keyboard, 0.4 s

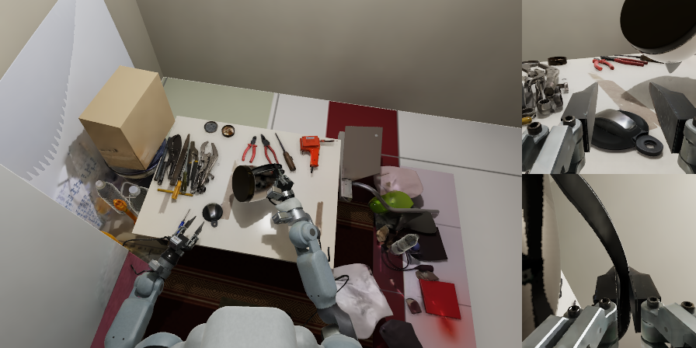R 67 1056 600, -31 -1 95, 50 -86 15, 8. L -239 1179 413, 55 -6 83, 83 0 -55, 41. Camera 1269, 1 88 47, 100 -1 0

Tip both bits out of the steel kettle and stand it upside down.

R> d34 f24 w15 k7 e3 j15 x8 L> x1
